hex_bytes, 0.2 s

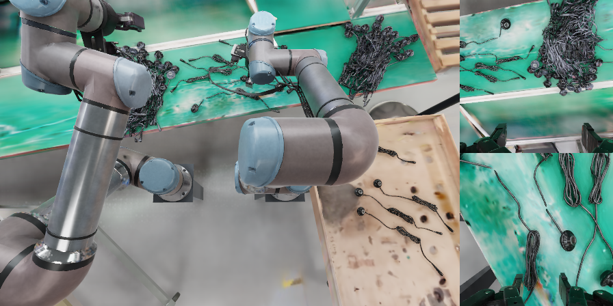R 97 877 520, 0 100 0, 33 0 95, 45. L -289 543 480, 1 85 53, -100 2 -1, 88. Camera 986, 0 97 23, 100 0 0

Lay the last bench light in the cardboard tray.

7797DB7F77FE80180F7AA800800800800800800000
